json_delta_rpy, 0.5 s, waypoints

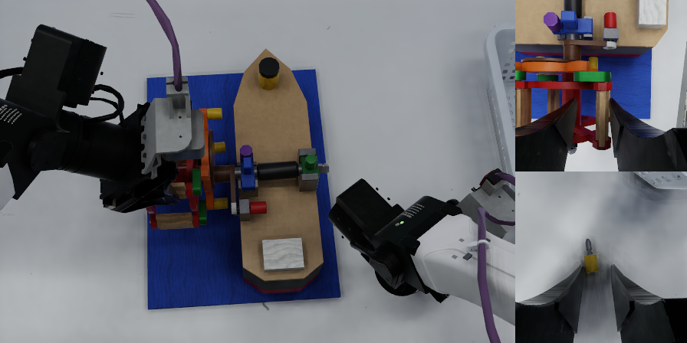R 221 -247 20, 36 -62 -70, -80 -59 10, 30. L 269 99 154, 6 -75 -65, -99 -10 2, 33. Camera 4 4 860, 37 0 -93, 2 -100 1

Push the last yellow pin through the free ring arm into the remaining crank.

{"right": {"position": {"x": 5.6, "y": 0.8, "z": 0.0}, "rotation": {"roll": 0.8, "pitch": -1.3, "yaw": 0.1}, "grip": 0.31}, "left": {"position": {"x": 40.5, "y": 1.8, "z": 15.9}, "rotation": {"roll": -0.4, "pitch": -1.6, "yaw": -0.7}, "grip": 0.40}}
